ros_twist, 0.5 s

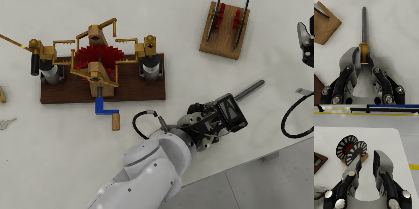R 498 -324 204, 97 15 -21, 15 -99 0, 22. L 439 -158 18, 44 -75 -50, -88 -25 -40, 16. Camera 204 50 925, 30 -9 -95, -29 -96 0

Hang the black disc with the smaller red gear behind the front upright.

right_twist: {linear: {x: 0.015, y: 0.085, z: -0.040}, angular: {x: 0.06, y: 0.37, z: -0.51}}
right_gripper: {position: 0.022}
left_twist: {linear: {x: -0.015, y: 0.069, z: 0.092}, angular: {x: -0.24, y: 0.20, z: 0.23}}
left_gripper: {position: 0.000}
